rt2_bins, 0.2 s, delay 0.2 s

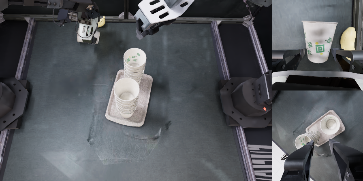R 69 -44 344, 12 44 -89, 67 -70 -25, 29. L 306 141 37, 18 9 -98, 98 -12 17, 62. Camera -244 0 711, 40 -5 -92, -2 -100 5

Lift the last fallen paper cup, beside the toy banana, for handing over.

0 150 129 134 134 133 133 136 128 128 128 128 128 128 0
